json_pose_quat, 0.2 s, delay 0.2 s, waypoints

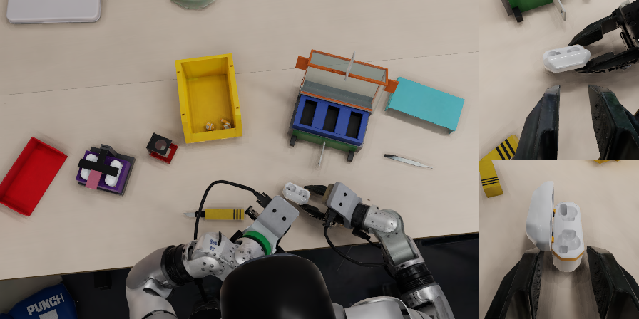R 236 -129 20, 54 74 -39, 81 -59 0, 33. L 201 -70 84, 48 -59 -65, -78 -63 0, 21. Camera 92 33 930, 26 -5 -96, -18 -98 0
{"right": {"position": [0.236, -0.129, 0.020], "rotation": [0.248, -0.743, -0.379, -0.492], "gripper": 0.033}, "left": {"position": [0.201, -0.070, 0.084], "rotation": [0.179, 0.819, -0.391, 0.378], "gripper": 0.021}}

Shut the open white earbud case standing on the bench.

{"right": {"position": [0.237, -0.129, 0.020], "rotation": [0.246, -0.743, -0.374, -0.497], "gripper": 0.000}, "left": {"position": [0.200, -0.071, 0.084], "rotation": [0.181, 0.820, -0.391, 0.377], "gripper": 0.000}}
